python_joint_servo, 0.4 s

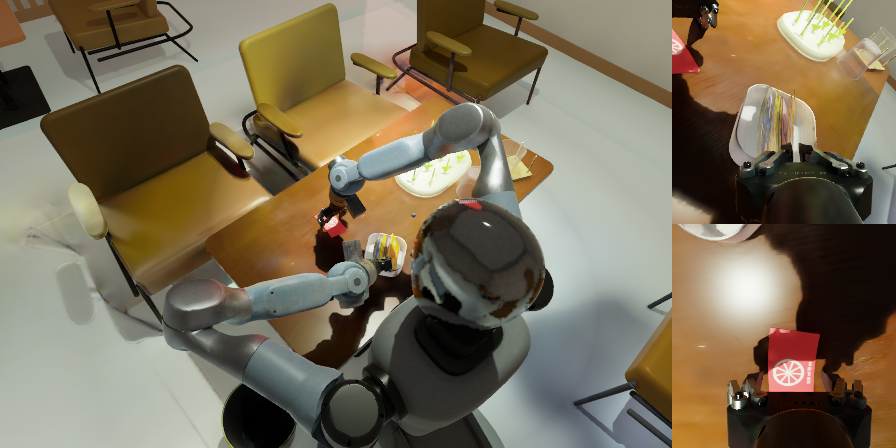R joints -121 -67 64 89 -12 22 -33, 579 -163 9, 28 0 -96, 2 100 0, 73. L joints 147 65 -98 -123 -131 -3 -32, 325 -193 68, 23 -73 -64, -62 -62 48, 11. Camera -105 327 1098, 49 -36 -79, -59 -81 1
right.servo_j([-2.117, -1.173, 1.122, 1.548, -0.205, 0.387, -0.579])
right.gripper.move(0.073)
left.servo_j([2.571, 1.135, -1.704, -2.149, -2.278, -0.056, -0.557])
left.gripper.move(0.011)

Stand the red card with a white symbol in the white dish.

right.servo_j([-2.118, -1.177, 1.122, 1.544, -0.204, 0.391, -0.585])
right.gripper.move(0.056)
left.servo_j([2.573, 1.137, -1.703, -2.148, -2.278, -0.057, -0.555])
